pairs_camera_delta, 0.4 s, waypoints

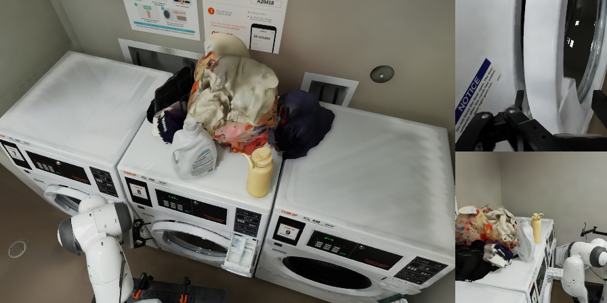R -404 414 1515, 71 2 70, 16 97 -18, 72. Camera 1077, 0 -57 -82

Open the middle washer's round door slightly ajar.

position x=+9 y=-2 z=+15 rotation rx=+0.7 ry=-0.6 rz=+1.4 grip=-1
